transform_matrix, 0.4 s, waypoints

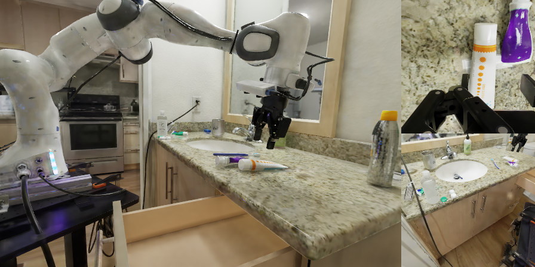R 387 -620 87, 7 20 -98, 56 80 21, 66. Camera -207 -820 192, 80 59 -14, 60 -80 3
matrix: -0.826 0.560 0.069 0.387 0.561 0.803 0.203 -0.620 0.058 0.206 -0.977 0.087; gripper: 0.066

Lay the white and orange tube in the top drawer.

matrix: -0.834 0.548 0.059 0.394 0.547 0.810 0.212 -0.610 0.068 0.209 -0.976 0.020
